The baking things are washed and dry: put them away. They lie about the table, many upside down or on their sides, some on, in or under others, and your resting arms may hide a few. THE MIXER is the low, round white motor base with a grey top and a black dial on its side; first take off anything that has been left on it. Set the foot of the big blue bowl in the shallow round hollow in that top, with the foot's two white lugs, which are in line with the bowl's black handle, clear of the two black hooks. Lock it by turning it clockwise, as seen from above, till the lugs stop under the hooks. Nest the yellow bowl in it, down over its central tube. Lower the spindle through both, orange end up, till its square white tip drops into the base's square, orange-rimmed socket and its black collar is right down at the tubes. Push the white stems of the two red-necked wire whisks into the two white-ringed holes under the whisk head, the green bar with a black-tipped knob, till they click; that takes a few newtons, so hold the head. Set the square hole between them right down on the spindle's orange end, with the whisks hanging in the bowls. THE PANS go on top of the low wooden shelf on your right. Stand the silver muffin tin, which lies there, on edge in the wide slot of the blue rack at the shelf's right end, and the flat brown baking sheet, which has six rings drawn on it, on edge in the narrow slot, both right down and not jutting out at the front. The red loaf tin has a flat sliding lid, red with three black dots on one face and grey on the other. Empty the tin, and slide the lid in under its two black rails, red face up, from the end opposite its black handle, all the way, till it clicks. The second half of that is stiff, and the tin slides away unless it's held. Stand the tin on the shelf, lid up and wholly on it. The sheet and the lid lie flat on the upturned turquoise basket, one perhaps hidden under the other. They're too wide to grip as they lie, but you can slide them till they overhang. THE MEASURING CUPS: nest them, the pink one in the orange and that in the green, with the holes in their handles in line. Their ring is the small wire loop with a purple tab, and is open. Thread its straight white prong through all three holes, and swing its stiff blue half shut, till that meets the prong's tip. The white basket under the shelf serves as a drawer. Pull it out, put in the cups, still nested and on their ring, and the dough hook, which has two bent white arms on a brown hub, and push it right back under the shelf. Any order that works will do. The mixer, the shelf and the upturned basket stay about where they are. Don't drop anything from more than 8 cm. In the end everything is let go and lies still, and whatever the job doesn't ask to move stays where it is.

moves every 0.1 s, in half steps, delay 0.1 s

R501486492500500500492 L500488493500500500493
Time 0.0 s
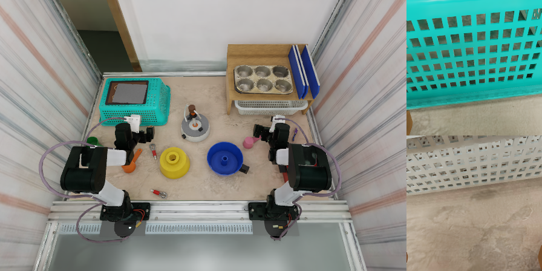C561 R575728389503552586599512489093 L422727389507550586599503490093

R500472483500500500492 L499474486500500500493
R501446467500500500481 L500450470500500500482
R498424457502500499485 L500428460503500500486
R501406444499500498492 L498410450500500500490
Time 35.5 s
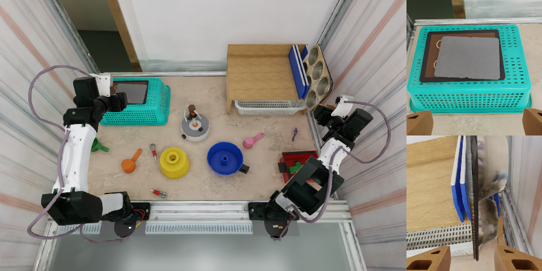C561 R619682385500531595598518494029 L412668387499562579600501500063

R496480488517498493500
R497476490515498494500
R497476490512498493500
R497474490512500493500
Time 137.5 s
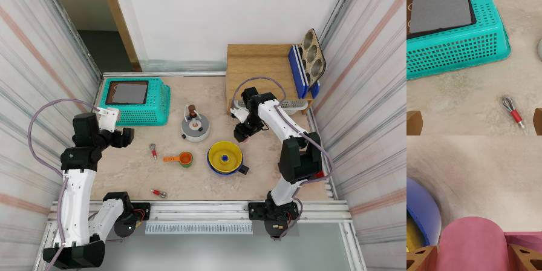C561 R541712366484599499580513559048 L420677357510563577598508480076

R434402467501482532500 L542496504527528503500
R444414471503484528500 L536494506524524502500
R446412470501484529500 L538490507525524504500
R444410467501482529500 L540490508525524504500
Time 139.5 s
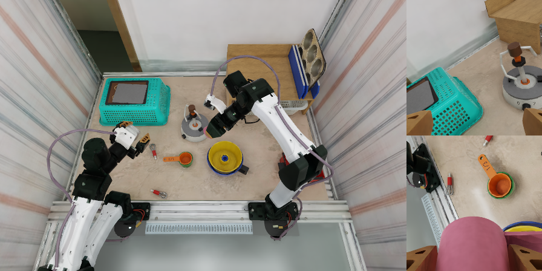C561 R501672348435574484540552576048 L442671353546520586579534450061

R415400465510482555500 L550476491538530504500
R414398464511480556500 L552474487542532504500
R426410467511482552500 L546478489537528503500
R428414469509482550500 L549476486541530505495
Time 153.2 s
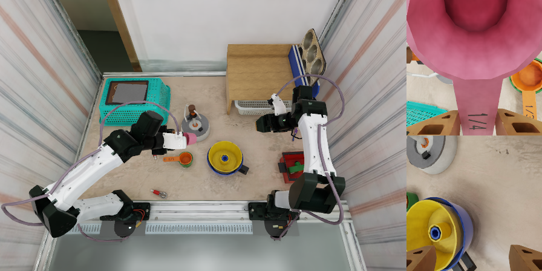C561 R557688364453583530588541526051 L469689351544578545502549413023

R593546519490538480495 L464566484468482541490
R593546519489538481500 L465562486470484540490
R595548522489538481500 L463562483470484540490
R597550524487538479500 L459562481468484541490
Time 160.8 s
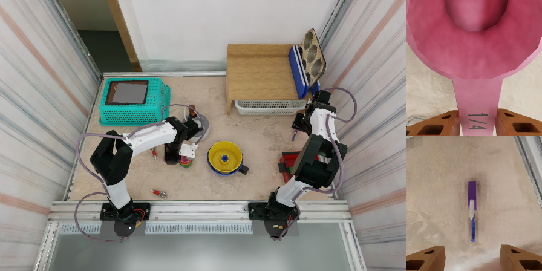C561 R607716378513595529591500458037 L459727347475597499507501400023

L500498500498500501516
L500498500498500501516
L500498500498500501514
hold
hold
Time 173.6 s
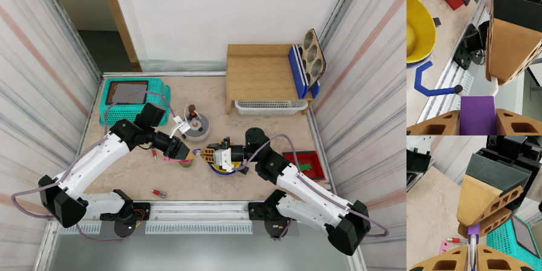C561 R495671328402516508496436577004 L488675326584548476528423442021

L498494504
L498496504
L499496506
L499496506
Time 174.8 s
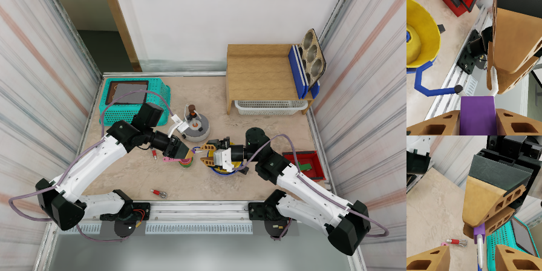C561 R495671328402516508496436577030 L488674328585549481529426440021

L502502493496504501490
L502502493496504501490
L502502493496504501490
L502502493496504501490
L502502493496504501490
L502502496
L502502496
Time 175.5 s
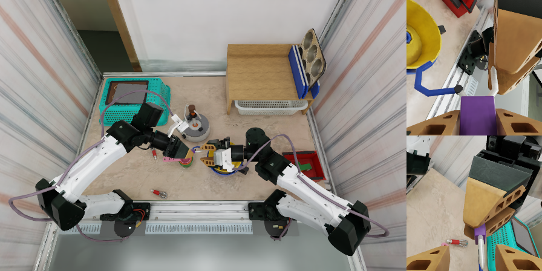C561 R495670328402516508496436577030 L488674328585549481529426440021

L499500496
L499496496
L499494496
L500494497
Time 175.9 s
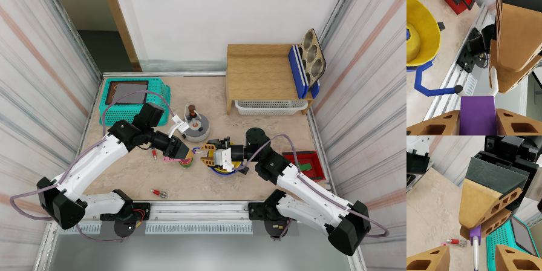C561 R495670328402516509496436577030 L488675327585549479529425441021

L500494500
L501494502
L501496502
hold
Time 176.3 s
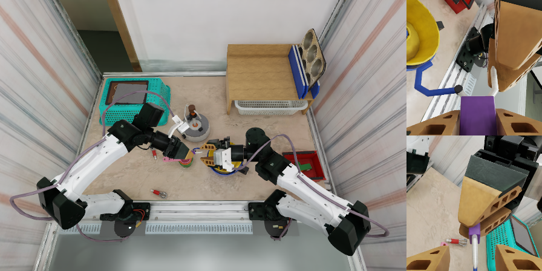C561 R495670328402516509497436577030 L488674327585549479528425441021

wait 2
R513502498 L497502502496496501490
R529502496 L495504504492492503490
R551502492497502500500 L490510507485484506490
R569508489493502498500 L488516507479478508490
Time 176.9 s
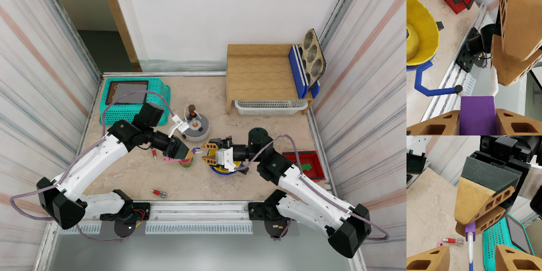C561 R498668329402514511500435576030 L488674327585549479529424442021

R534538485482510499491 L478524511470470510490
R492570486469518498491 L472532516465462513490
R456592490458526501480 L469536518462458516490
R446578515461542504484 L470536520462456516490
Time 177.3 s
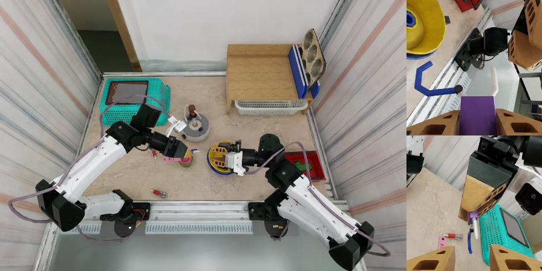C561 R502671325402513515504439579018 L485676328585549481538418457021

R448562533466554508488 L470538520461454518490
R446554545468562511500 L468542521461454518490
R449554549471566514500 L469542522461454518490
R452552550470566517500 L467544522460452520490
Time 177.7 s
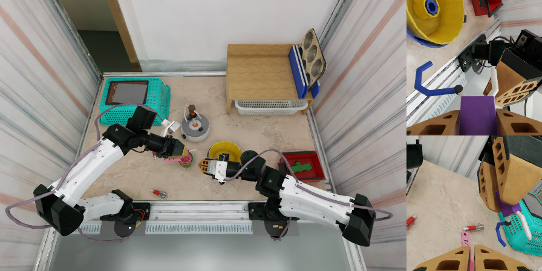C561 R492684323406519528516454587000 L482679330584552487549415481021

R455546547473566520500 L465546520460452520490
R457544544472566523500 L464546519460452520490
R458540538474564526500 L463546517458454521490
R457540536474562526500 L463548517458454521490
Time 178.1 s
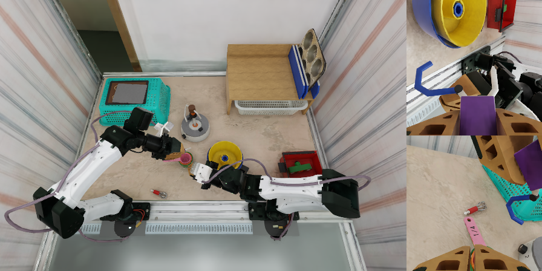C561 R483698326417527548538466586000 L479683332583556493556417507021

R472512533483548527500 L468542511467464519490
R465502530484546532500 L469546508465464520490
R459508525482546530500 L466548508463462520490
R460516517483538525500 L468546506469466518490
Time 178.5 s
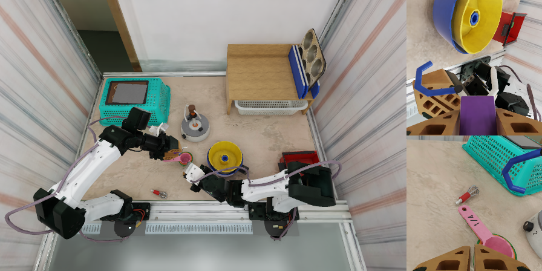C561 R477707329428529563558476578000 L476685335581559497558423527021

R461532514483538520500 L465550506465464520490
R462542516480542520500 L463554507461462521490
R456550515479542518500 L460556510455456523490
R464556512478540514500 L457560509451454524490
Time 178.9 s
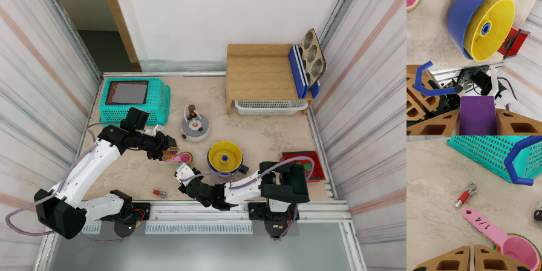C561 R469713330438531572572488568000 L473687336578563500556430545021

R480554510482534509500 L457564509449454525490
R489554508485530503500 L456566507447454526490
R499548506490522497500 L458564506447454526490
R504542505494516495500 L456562505447452526490
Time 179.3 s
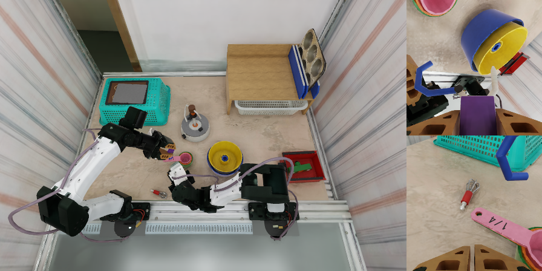C561 R464717331446533577582500557000 L469691339574568501550445568021

R508532504497510492500 L456560505449452525490
R508528501499508491500 L456556505449452525490
R507526500500506490500 L456556505449454525490
R507526500502504489500 L455554503449454525490
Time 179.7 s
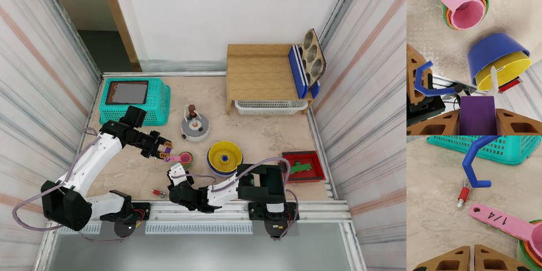C561 R464719332448534579584503554000 L465696341569573500538464585021

R507526500502504489500 L455552503450454527490
R506524501502502489500 L455546503452454525490
R503514500501502494500 L461550501458460524490
R501504502 L466550498465468520490
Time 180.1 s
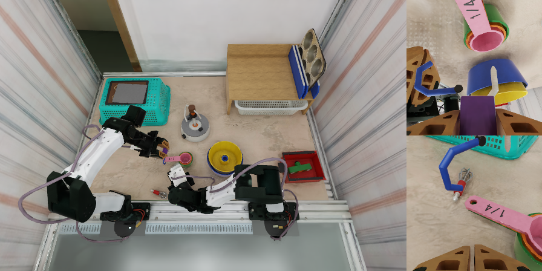C561 R464722332451536580585499553000 L461703344563578496521488597021

L471550494473474517490
L474544492479480515490
L477546489483486515490
L480550490485490513490
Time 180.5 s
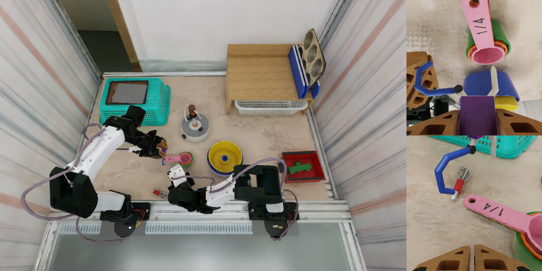C561 R464722332451536580585499552000 L460705344561579495515494599021

L480552490487490512490
L480552490488492514490
L480552490489492513490
L481550491491492511490
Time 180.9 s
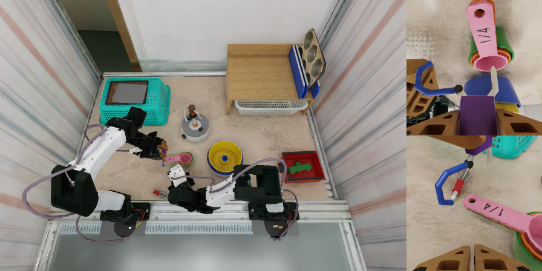C561 R464722332451536580585499552000 L460708344561579494514496599021

L481544491491492511490
L481538491491492511490
L481532491491492511490
L482532489489492513490
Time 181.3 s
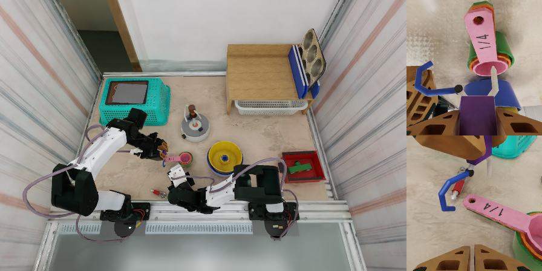C561 R464722332451536580585499552000 L460709344561579495514496599021

L482534489489492513490
L482534489489492513490
L485528489490494510490
L488516494495494506490
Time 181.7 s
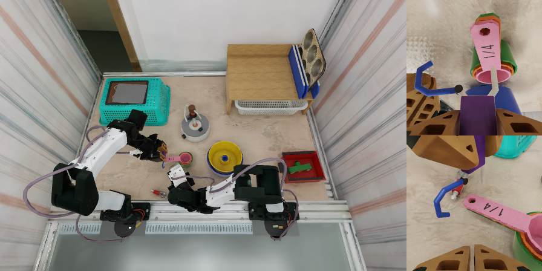C561 R464722332451536580585499552000 L458712343559581494512499599021

L493508498
L496502498
hold
L500496500
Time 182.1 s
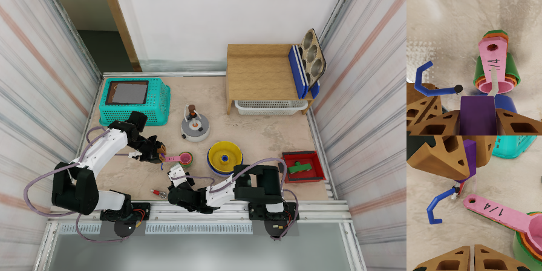C561 R464722332451536580585499552000 L457714343557582493510502599021

L500496500
L502496499
L502496499
L502496499
L502496499
L502496499
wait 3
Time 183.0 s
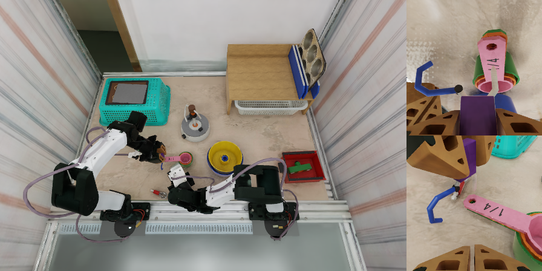C561 R464722332451536580585499552000 L457714343557582494510501600021

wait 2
L500504500
L500508500
L498512501
L497512502
L498512504
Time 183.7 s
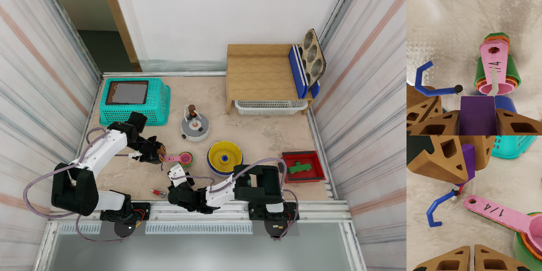C561 R464722332451535580585499552000 L457715343557582493510501600021

L498514504
L498510504
L498508504
L501504504
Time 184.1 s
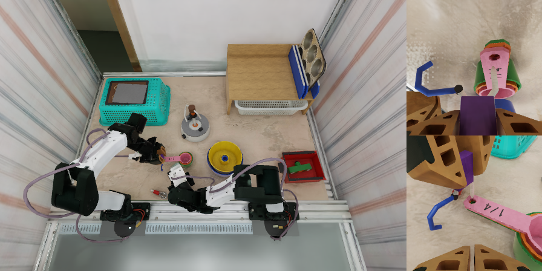C561 R464722332451535580585499552000 L456716343557582494509501600021

L500504503
L501504502
L501504502
L501504502
L500504500
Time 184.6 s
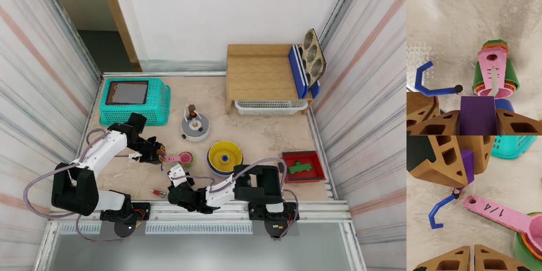C561 R464722332451535580585499552000 L456716343557582495509500600021

L500504500
hold
hold
hold
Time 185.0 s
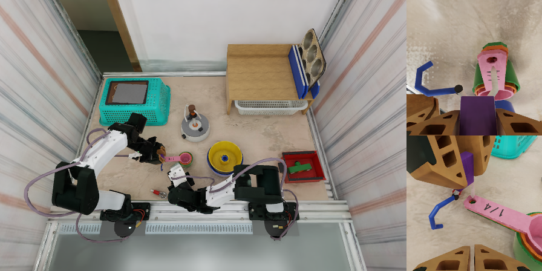C561 R464722332451535580585499552000 L456717343557582494510501600021

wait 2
L500504500
L500508500
L500512500
L502514499
L502514499
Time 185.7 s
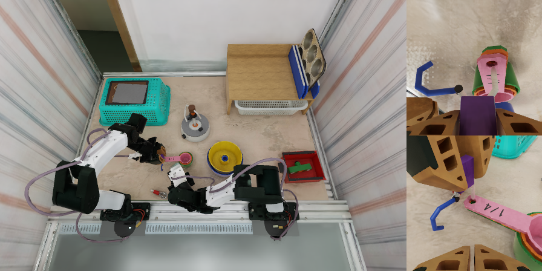C561 R464722332451536580585499552000 L456718343557582494510501600021

L501512502
L500512500
L500512500
L502514499
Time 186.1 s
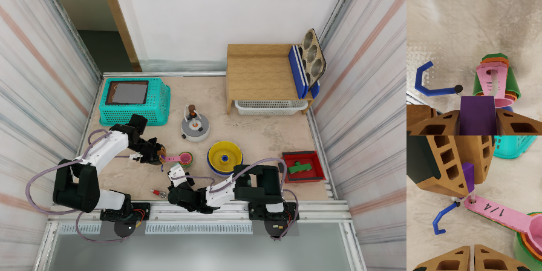C561 R464722332451536580585499552000 L456720343557582494510501600021

L502514499
L502514499
L500514500
L501508502
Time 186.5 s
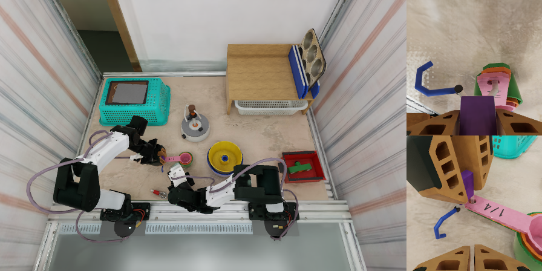C561 R464722332451536580585499552000 L456722343557582494510501600021

L503506500
L502502499
hold
hold
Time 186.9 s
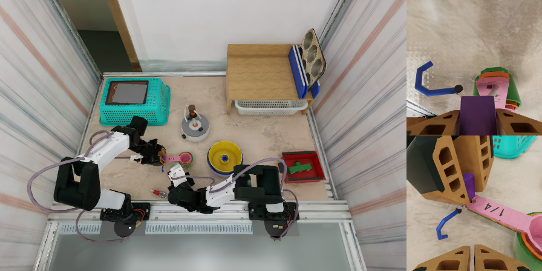C561 R464722332451536580585499552000 L456722344557582494510501600021

hold
hold
hold
hold
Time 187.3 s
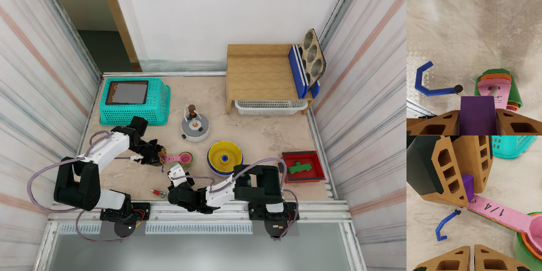C561 R464722332451536580585499552000 L456723343557582494510501600021

hold
R494500499499496498500
R490500500499490498500
R480498500502480499500
R474496502502474499500
R465496506502464499500
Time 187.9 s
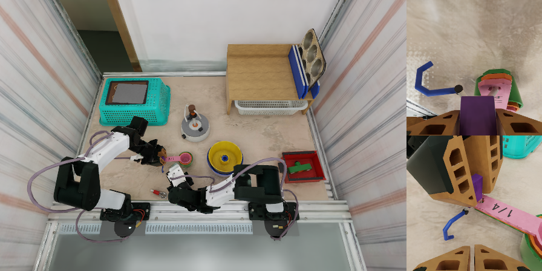C561 R463722331447536577582500557000 L456723343557582494510501600021

R455494503502456499500
R448496501503452500500
R448496496503454500500
R455498493501460502500
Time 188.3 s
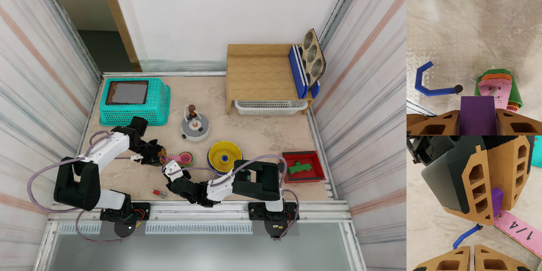C561 R457723334434538565570499572000 L456723343557582494510501600021

R459494495502470503500
R462490498502480506500
R464488502502486506500
R465482506503490508500
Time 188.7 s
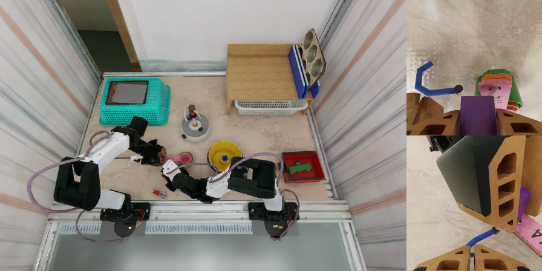C561 R454726334429540558562498578000 L456723343557582494510501600021

R464476509503494510500
R467478512503496510500
R465478510503496510500
R469474508503496510500 L503496498
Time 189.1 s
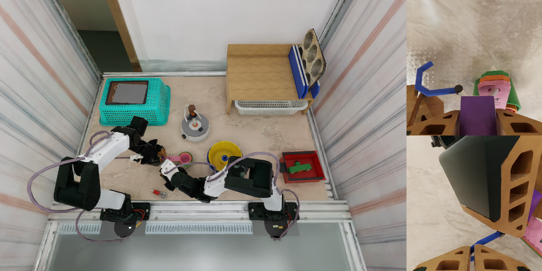C561 R452727334428540557561497579000 L455723344556583495509500600021

R472472506503496510500 L505494496
R474472504501496512500 L506494495496502495490
R474472504501496512500 L506494495496502495490
R474472504501496512500 L506494495496502495490
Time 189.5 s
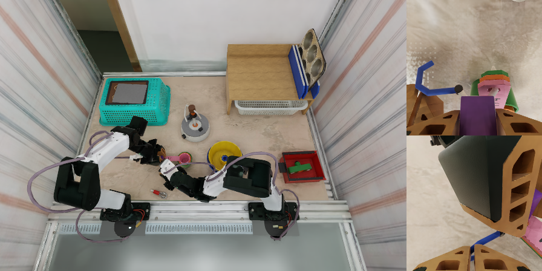C561 R452727335428540557561497579000 L455723344555583495509500600021

R474472504501496512500 L506494495496502495490
R475472503501496512500 L508494494495500496490
R477472502501496512500 L508494494495500496490
R477472502501496512500 L508494494495500496490
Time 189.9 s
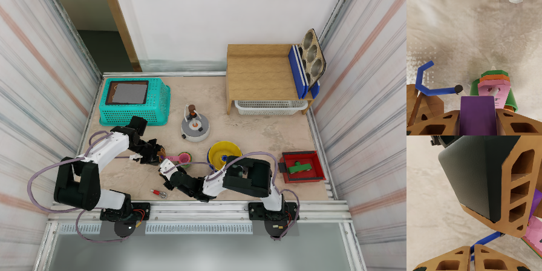C561 R452727335428540557561497579000 L455723344555583496510499600021

R477472502501496512500 L508494494495500496490
R477472502501496512500 L508494494495500496490
R477470502501496512500 L508494494495500496490
R477472502501496512500 L508496494495500496490
R477470502501496512500 L508494494495500496490
R483468500501496512500 L508494494495500496490
R487466499501496512500 L508494494495500496490
R490464497501496512500 L508494494495500496490
R495462496501496512500 L508494494495500496490
R501460494503496510500 L508494494495500496490
R505458494503496510500 L508494494495500496490
R505458494503496510500 L508494494495500496490
R502460493500496510500 L505496494
R499462496500496510500 L502498496
R498462497501498512500 L502498496
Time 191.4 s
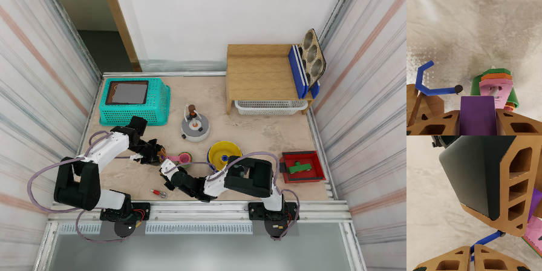C561 R453727335428540556560497580000 L456723344557582495510499600021

R498462497503498510500
R499462498503498510500
R497462500501498509500
R496468501501500509500
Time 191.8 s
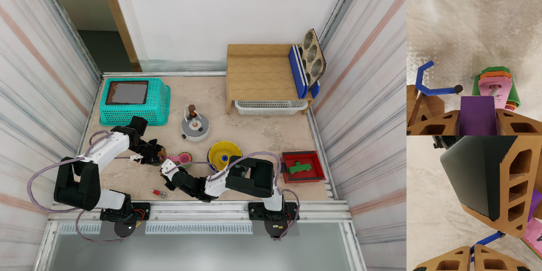C561 R453725334427539555560498580000 L456722343557582493510501600021

R498482501 L496504505
L489508513506500505490
L488508511506500505490
L490508510506500505490
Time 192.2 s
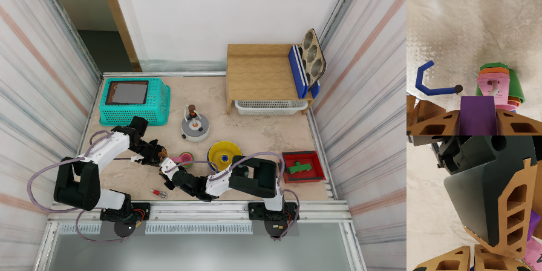C561 R452722334425537555559500581000 L457722342559580492510503599021

L490508510505500506490
L491508509505500506490
L491508509505500506490
L493508508504500505490
L495506506
L498504507
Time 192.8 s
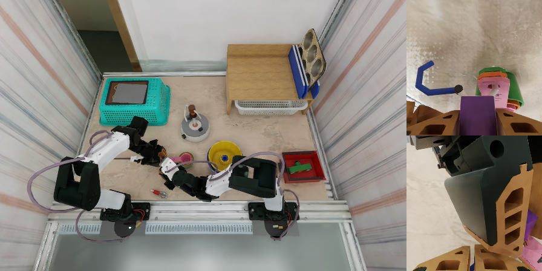C561 R452722334425537555559500581000 L457722342557581492510503599021

L498502504
L498500504
hold
hold
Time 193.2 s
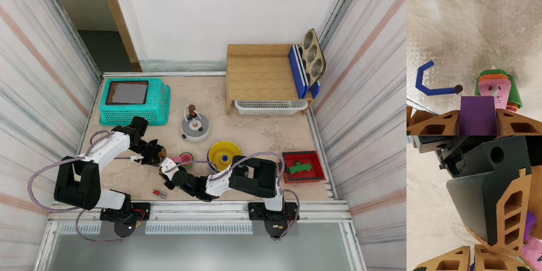C561 R452722334425536555559500581000 L456723343557582492510502599021

R497506502
R494510502
R491512501
R487514502
R482516503
R481518504
R482522503
R485526503 L503500498
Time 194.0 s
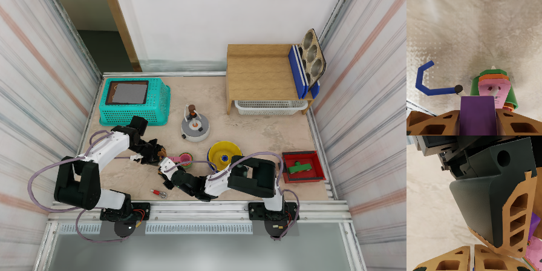C561 R451722334425536555559500581000 L456723344557582494509501600021

R488530501500500500500 L504498495
R490532500 L504498495
R492536499 L504498495
R493538498 L502498496
